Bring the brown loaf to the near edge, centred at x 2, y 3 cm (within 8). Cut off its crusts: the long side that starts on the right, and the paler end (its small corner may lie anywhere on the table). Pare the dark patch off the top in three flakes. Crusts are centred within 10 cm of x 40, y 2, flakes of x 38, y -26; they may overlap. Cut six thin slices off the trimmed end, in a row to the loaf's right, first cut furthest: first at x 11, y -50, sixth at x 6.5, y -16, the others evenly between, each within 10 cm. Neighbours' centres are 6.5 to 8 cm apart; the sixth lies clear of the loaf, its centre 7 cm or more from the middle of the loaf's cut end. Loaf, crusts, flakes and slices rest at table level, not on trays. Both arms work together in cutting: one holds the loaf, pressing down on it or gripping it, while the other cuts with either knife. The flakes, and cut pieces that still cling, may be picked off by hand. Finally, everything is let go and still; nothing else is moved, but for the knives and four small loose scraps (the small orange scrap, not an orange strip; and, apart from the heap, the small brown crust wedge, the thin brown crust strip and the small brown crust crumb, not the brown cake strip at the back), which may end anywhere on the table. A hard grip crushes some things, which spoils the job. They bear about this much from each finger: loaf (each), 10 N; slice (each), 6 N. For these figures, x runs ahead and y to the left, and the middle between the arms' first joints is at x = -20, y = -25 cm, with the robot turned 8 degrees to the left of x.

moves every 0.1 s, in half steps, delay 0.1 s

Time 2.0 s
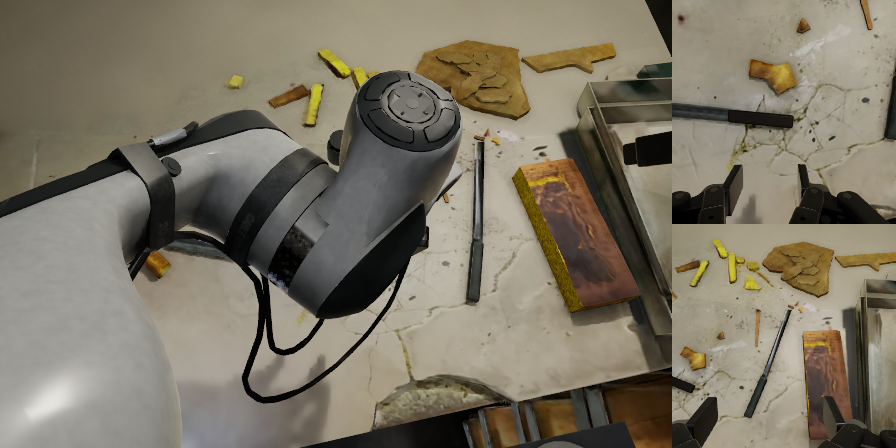C564 R583598318489588547599503517089e592555168 L514648310499599510599502490050e449531219

L687590566478510499500
L673596560484510500500
L658598558490508501500
L636598555494506503500
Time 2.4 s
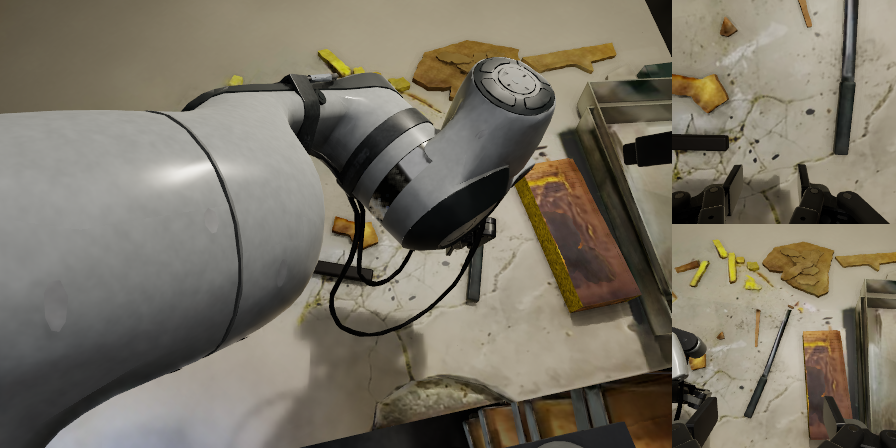C564 R583598318489588547599503517089e592555168 L537660316502600501599499484050e454542244

L622594553497506504500
L604580549501506504500
L591570545501504504500
L568550537503502505500
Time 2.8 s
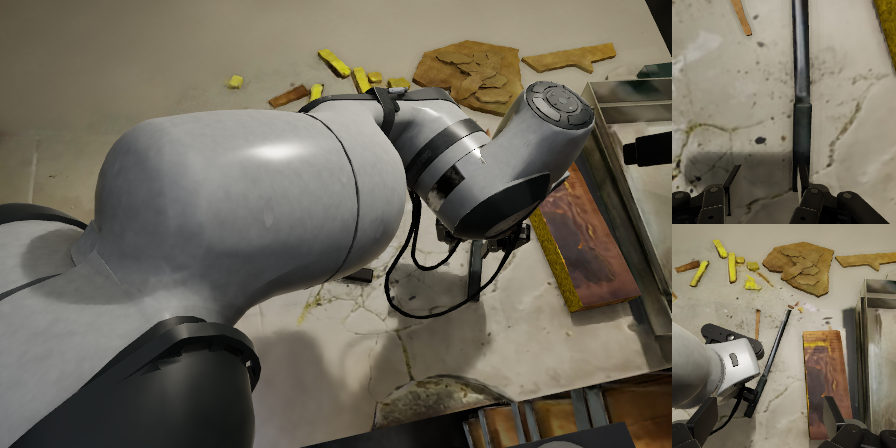C564 R583598318489588547599503517089e592555168 L555675321502600498598498479050e465558257

L550534533503502505500
L528514528503500505500
L515502522505500505500
L505494519505500505500
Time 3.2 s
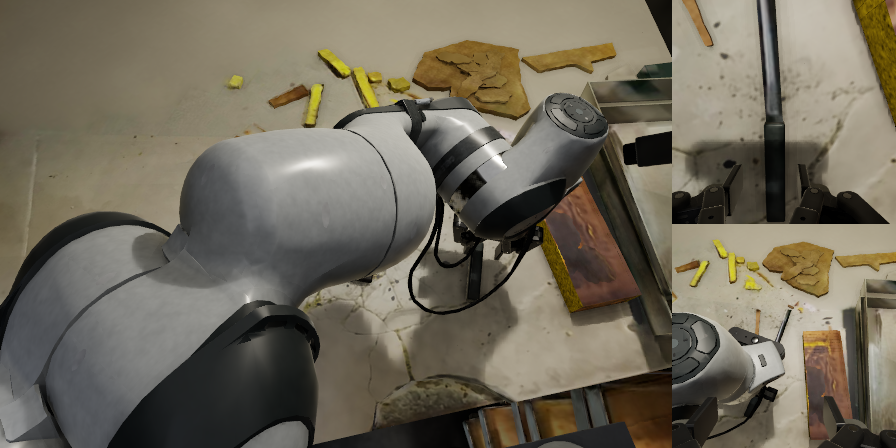C564 R583598318489588547599503517089e592555168 L562681323502600497597497478050e471566261

L502494514505500505500
L500494512503500505500
L501496510503500506500
L503496508
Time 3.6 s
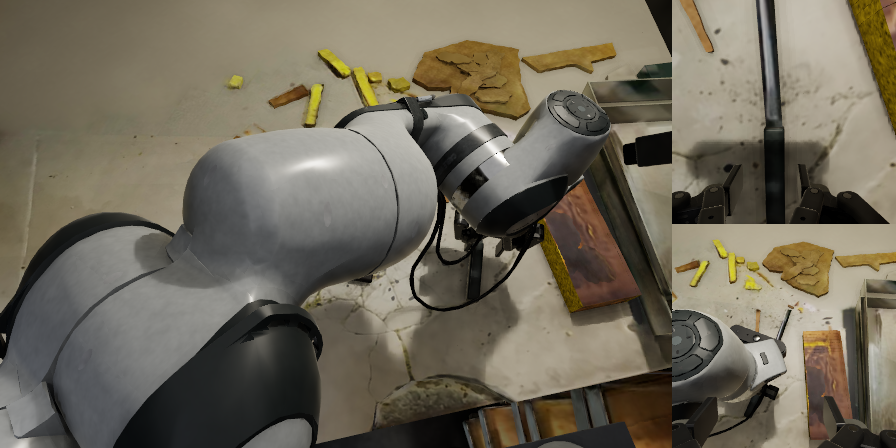C564 R583598318489588547599503517089e592555168 L562681324501600498597498478050e471567261

L505500507
L506502503
L502504502
hold
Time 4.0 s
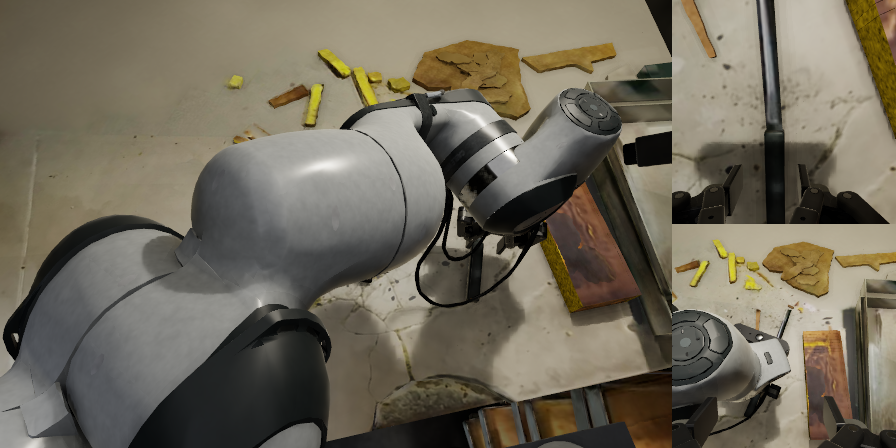C564 R583598318489588547599503517089e592555168 L563680325499600499598500478050e473568261

hold
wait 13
L498516498
L500532498500498500500
L500546500
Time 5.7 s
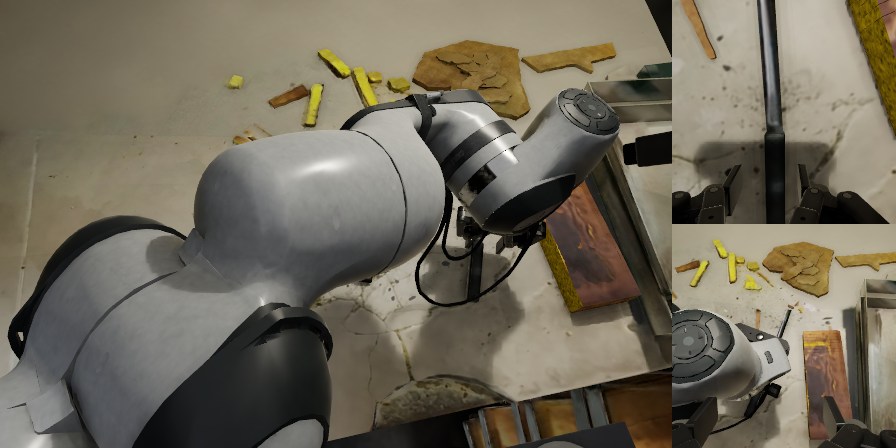C564 R583598318489588547599503517089e592555168 L563681326499600499598500478050e473569262

L500556500
L504558503
L505556505
L507550505
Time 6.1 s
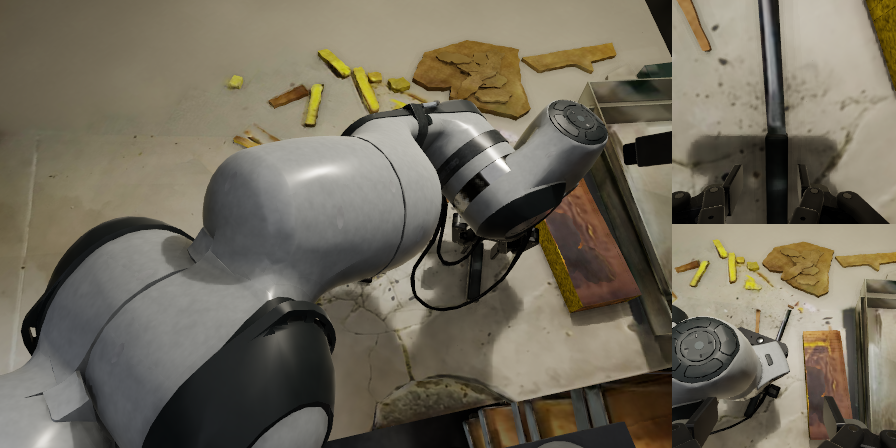C564 R583598318489588547599503517089e592555168 L562687325499600498598501478050e473571263

L509544507
L509532507
L509522507
L509514509
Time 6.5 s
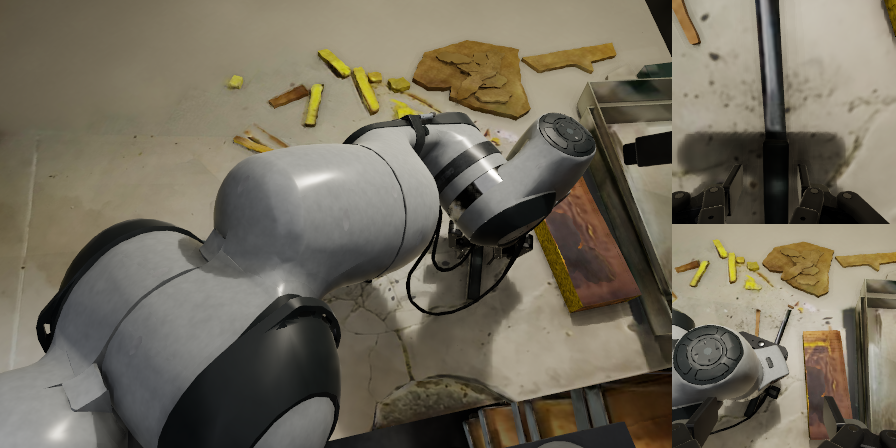C564 R583598318489588547599503517089e592555168 L562691324499600497598501478050e474573263

L509512509
L509512509
L509512509
L507510507504498499460
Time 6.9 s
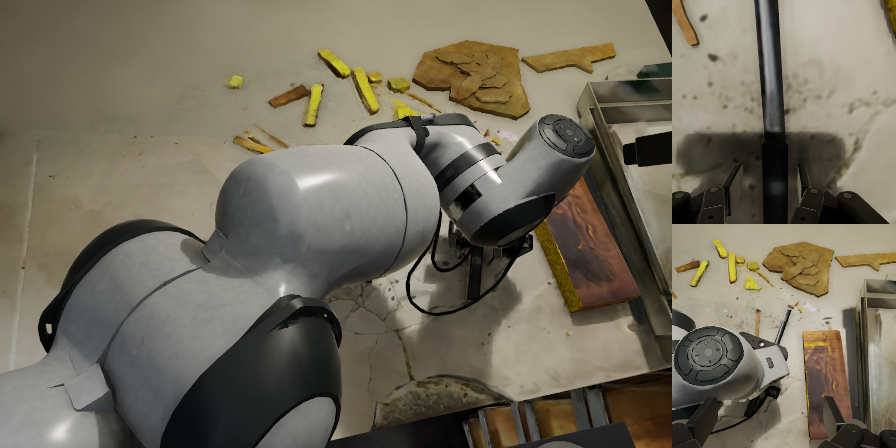C564 R583598318489588547599503517089e592555168 L562692325499600498598501479050e474573263

L505506505502500498460
L504504503500500498460
L502500502500500500468
L500494502500500500478
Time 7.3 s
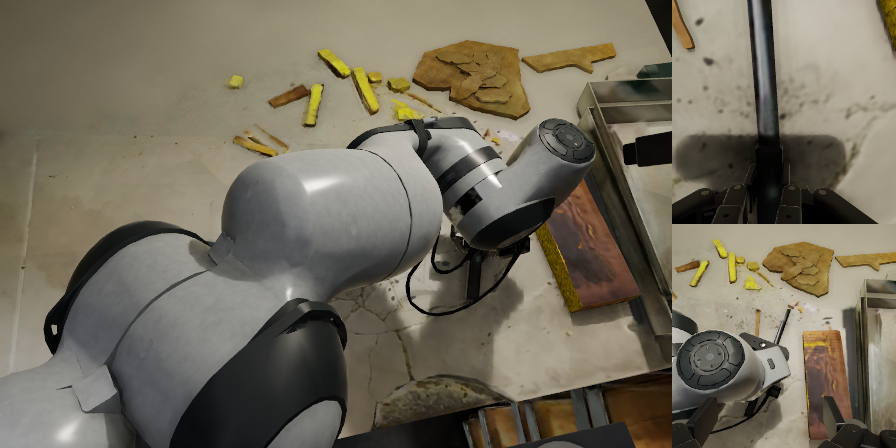C564 R583598318489588547599503517089e592555168 L563693325500600500598500479022e475574263

L500494502500500500478
L500472502500500500478
L500450502
L492414501
L480382495
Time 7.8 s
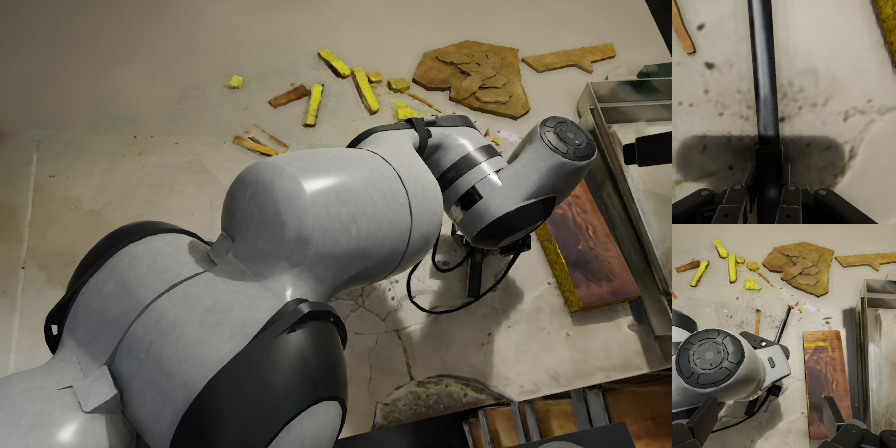C564 R583598318489588547599503517089e592555168 L564691326500600501598500479022e474573263

L427384486
L378400477
L325436466492500499490
L290464455490502499490
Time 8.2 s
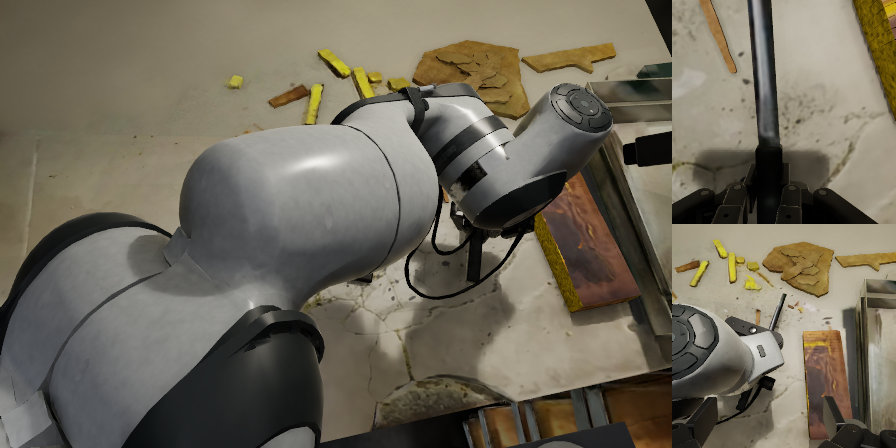C564 R583598318489588547599503517089e592555168 L554677330499600504598502480022e468562259

L277480449490502497490
L276484443492502497490
L280482440492502497490
L286478441494502497490
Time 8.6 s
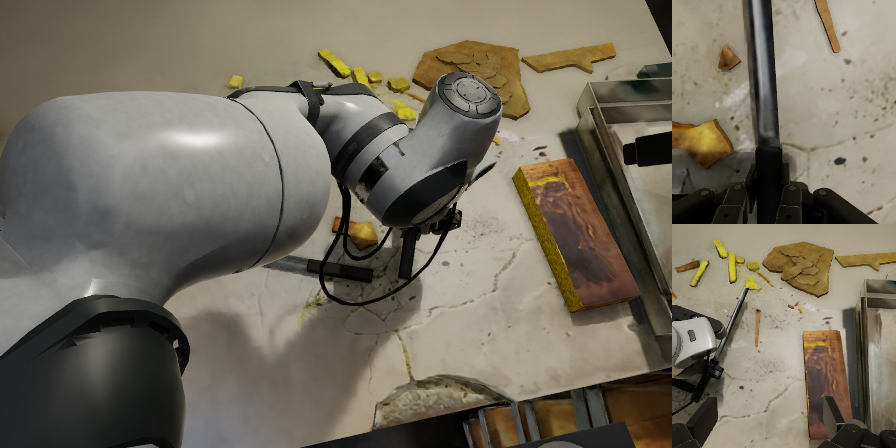C564 R583598318489588547599503517089e592555168 L527677330499600502598501480022e455551255

L290478441
L291478445
L293478448
L293480450
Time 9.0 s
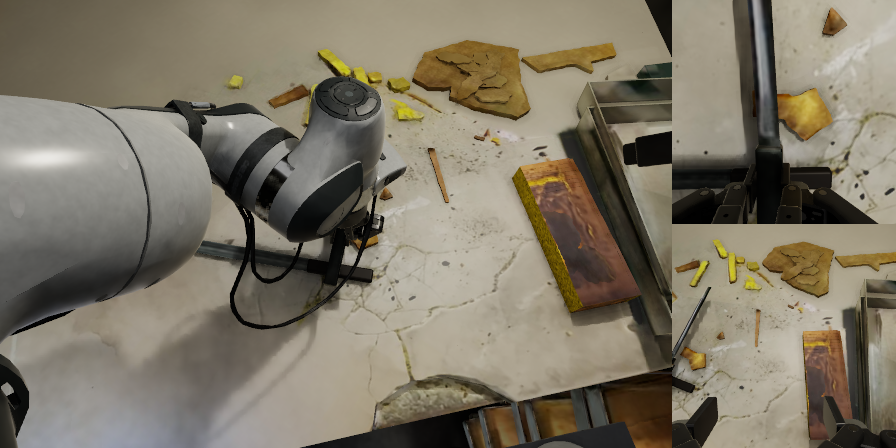C564 R583598318489588547599503517089e592555168 L496677327499600500598501479022e443541246

L295480452
L296480454
L298482456
L300482457
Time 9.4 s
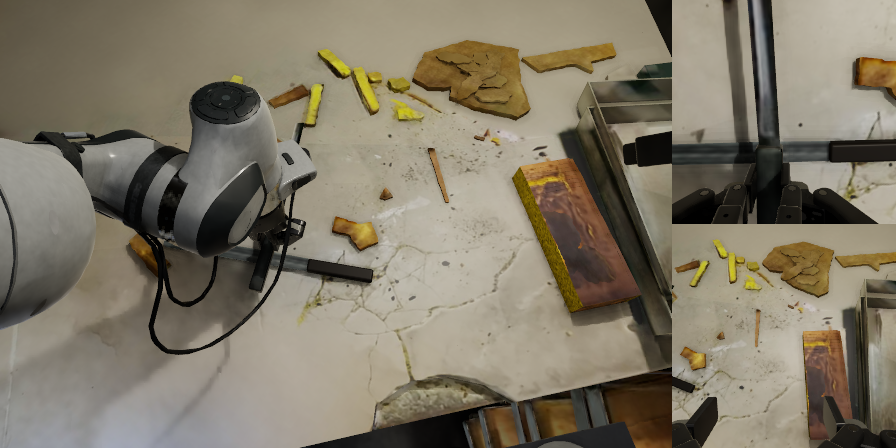C564 R583598318489588547599503517089e592555168 L465676324499600499598501479022e436535238

L304482459
L306484459
L310484460
L313484462
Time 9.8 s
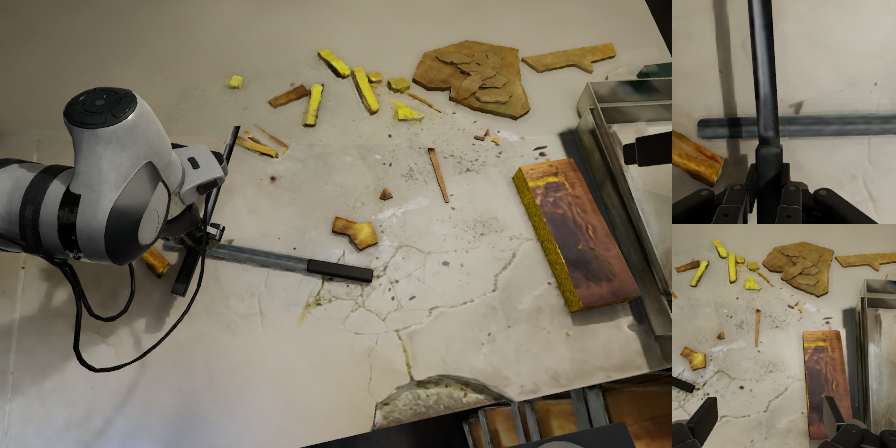C564 R583598318489588547599503517089e592555168 L434676322499600499598501479022e430533233

L315484463
L317484465
L318484469
L319484477
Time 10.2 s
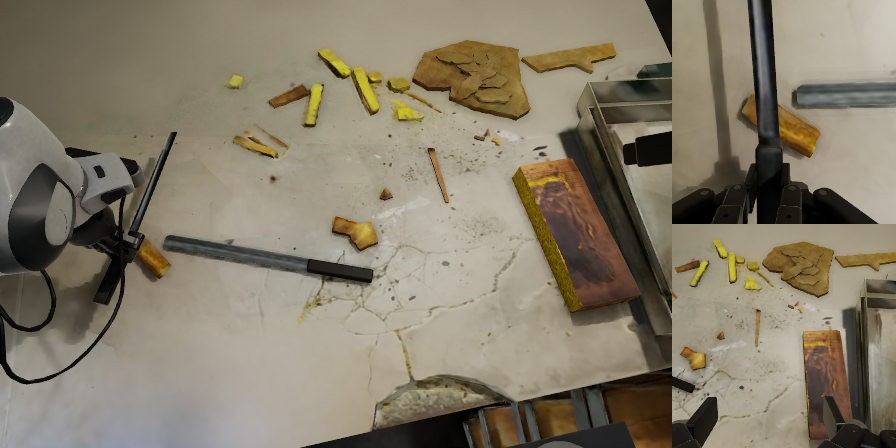C564 R583598318489588547599503517089e592555168 L399675318497600499598502479022e423533231

L329494483501498494490
L336504488499498492490
L376524491499500492490
L414540496499500492490
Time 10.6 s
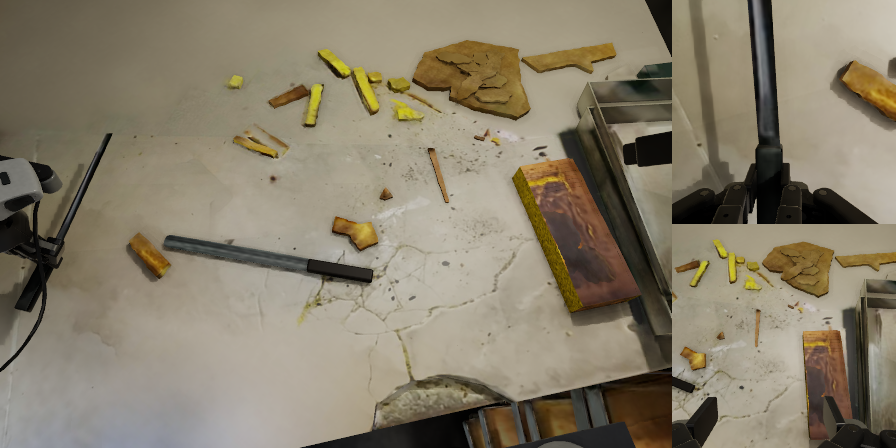C564 R583598318489588547599503517089e592555168 L375674315496600500598504480022e417535231

L460562501499500490490
L487574504501500492490
L499572504501502492490
L500564500501502494490
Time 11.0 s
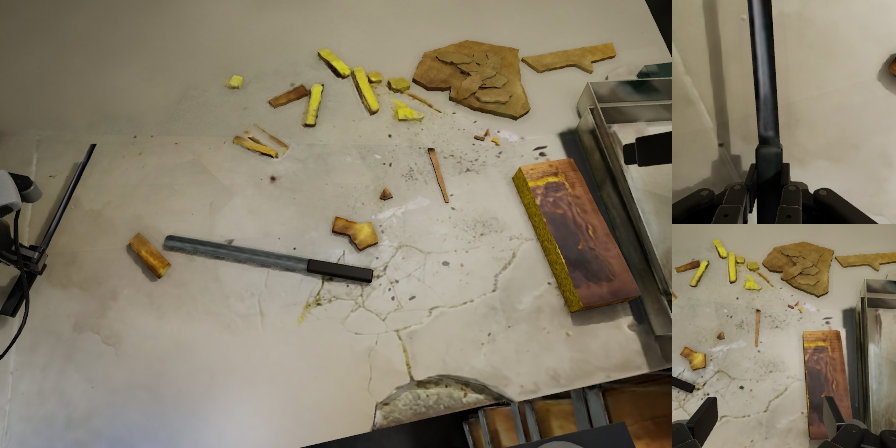C564 R583598318489588547599503517089e592555168 L367683315498600499598502480022e411539237

L498548498
L494536497
L494518497
L492506497
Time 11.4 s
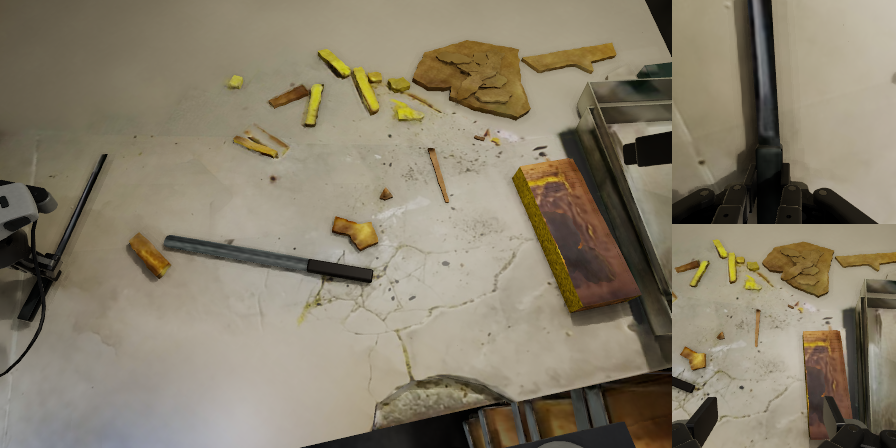C564 R583598318489588547599503517089e592555168 L367692315500600499598500480022e407543242

L495498495
L495494495
L495494493
L495496493
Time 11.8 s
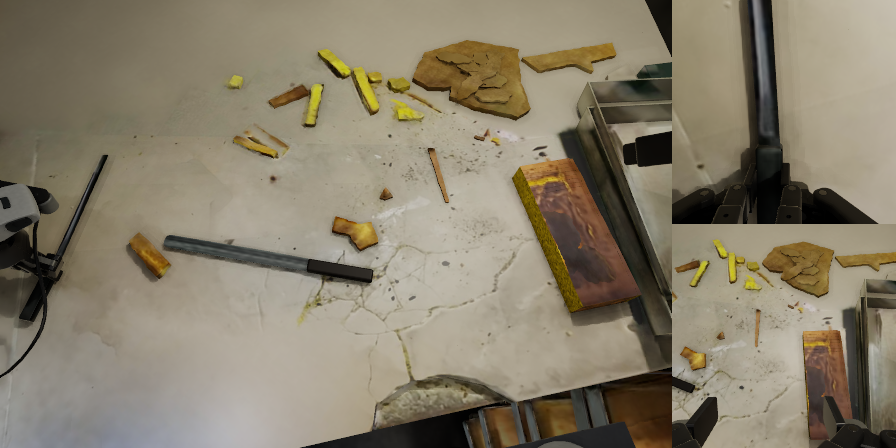C564 R583598318489588547599503517089e592555168 L367692316499600499598500480022e407544242

L497496494
L499496494
L503496496
L504496499
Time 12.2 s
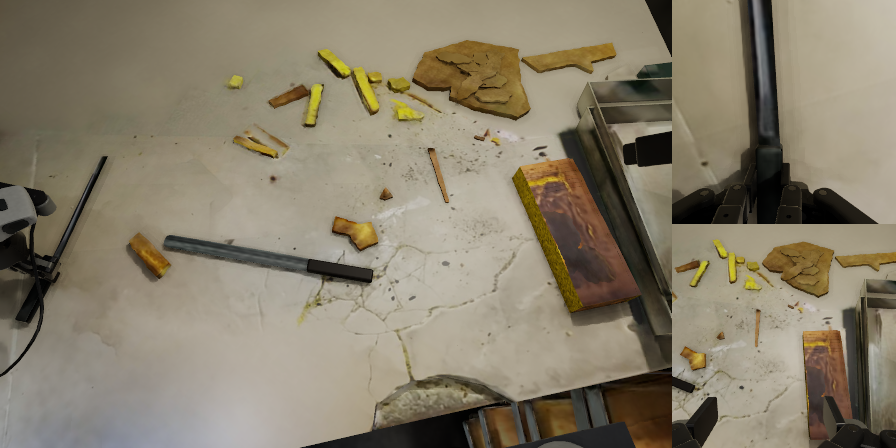C564 R583598318489588547599503517089e592555168 L366692315499600499598501478022e406544242

L506496499
L504496499
L504496499
L504496499
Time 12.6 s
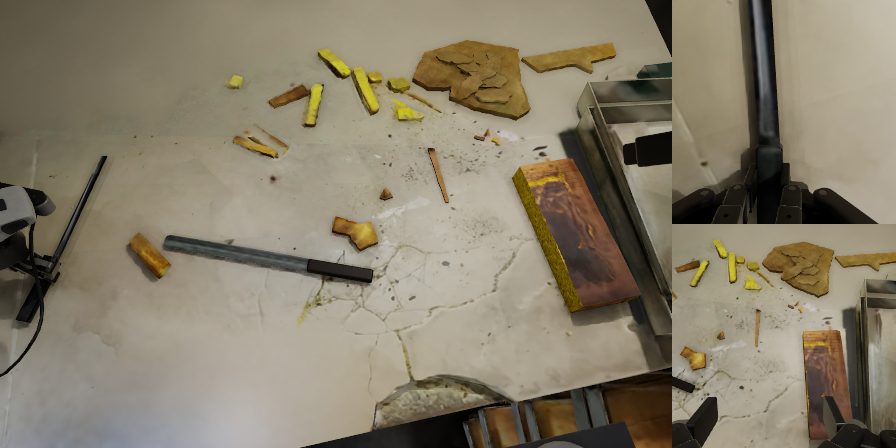C564 R583598318489588547599503517089e592555168 L366692315500600499598500479022e406544242

L504496499
L504496499
L505496497
L505496497
L505498497
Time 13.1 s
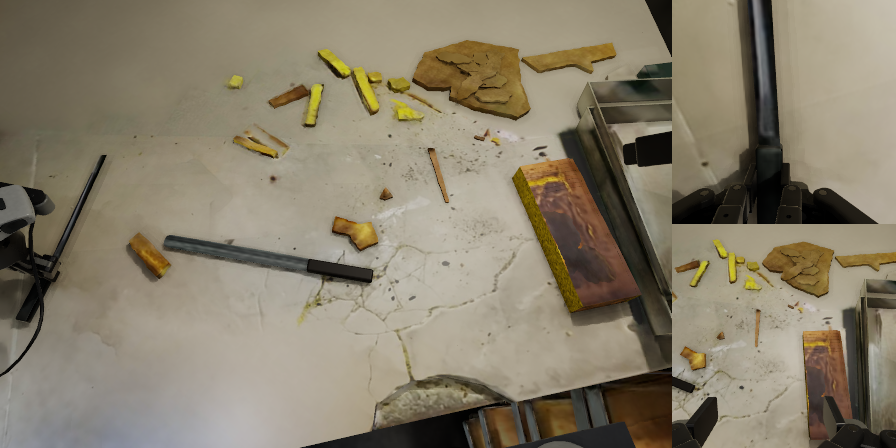C564 R583598318489588547599503517089e592555168 L366692315500600500598500479022e407544242

L505498495
L503500494
L503500496
hold
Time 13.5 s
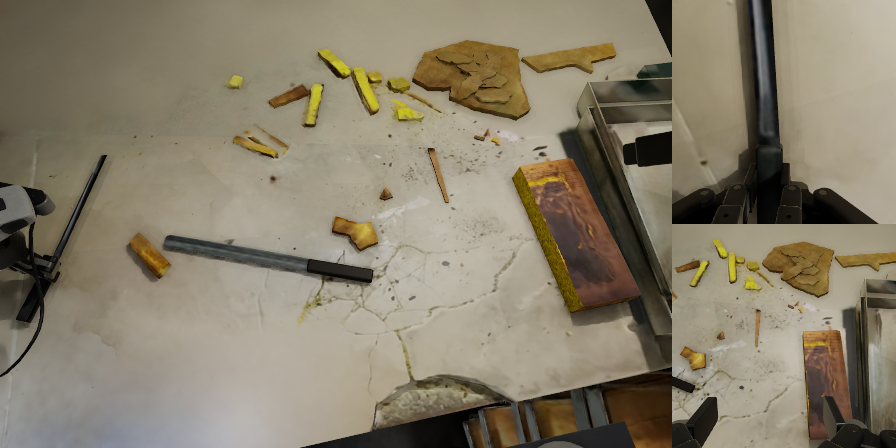C564 R583598318489588547599503517089e592555168 L366692315500600499598500479022e407543242

hold
R512514502495488493500 L500502500500500500528
R525530505488478486500 L500504500500500500528
R543550508479464477500 L500504500500500500528
